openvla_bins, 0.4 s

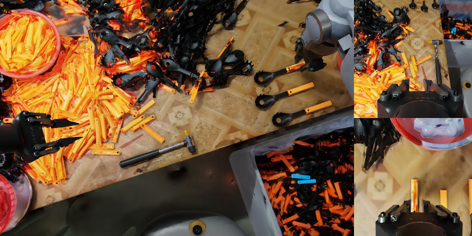R 343 -147 746, 17 11 98, 33 93 -16, 22. L -216 28 568, 54 -5 84, 33 93 -16, 29. Camera 736, 0 -17 -99

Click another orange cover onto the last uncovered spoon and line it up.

155 109 74 127 128 127 149 128 128 128 128 128 128 75
